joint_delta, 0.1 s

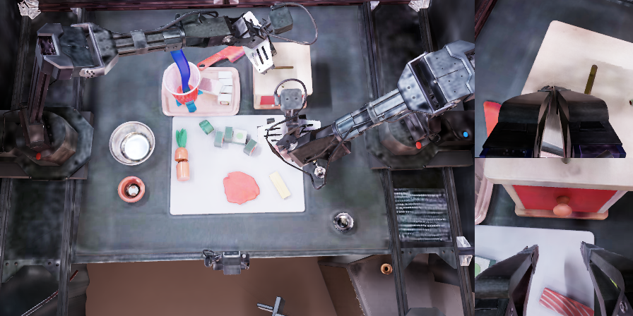R joints 18 8 32 -43 68 128, 32 -143 82, 65 3 -76, 7 -100 2, 43. L joints 21 31 -14 0 34 1, 204 -123 123, 20 -59 -79, -95 -32 -1, 0. Camera -307 -7 1070, 24 -1 -97, -3 -100 1

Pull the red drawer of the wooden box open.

R473486500506497486501 L502497504498497504500
